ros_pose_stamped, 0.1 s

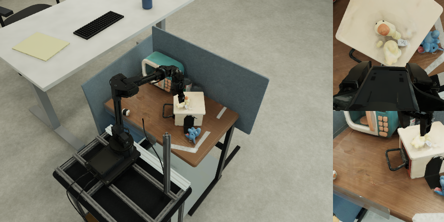R 312 -46 163, 2 -5 -100, -33 -94 4, 50. Camera -397 -598 1041, 51 45 -73, 65 -76 0
pose: {position: {x: 0.3123, y: -0.0457, z: 0.1635}, orientation: {x: 0.986, y: -0.166, z: 0.015, w: 0.021}}
gripper: {position: 0.0504}

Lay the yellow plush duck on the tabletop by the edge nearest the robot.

pose: {position: {x: 0.3154, y: -0.0526, z: 0.1676}, orientation: {x: 0.988, y: -0.153, z: 0.009, w: 0.008}}
